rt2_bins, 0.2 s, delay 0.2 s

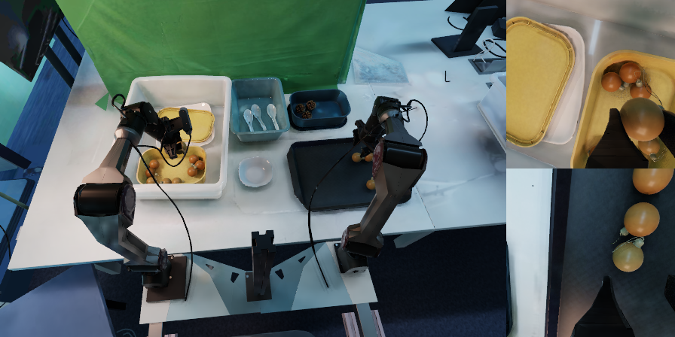R 352 -415 84, 2 -1 -100, -98 -20 -2, 51. L 355 224 164, 20 -24 -95, -96 -23 -15, 36. Camera -179 15 893, 51 -3 -86, -7 -100 -1

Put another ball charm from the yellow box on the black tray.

0 128 128 128 128 128 128 124 128 128 128 129 129 128 191
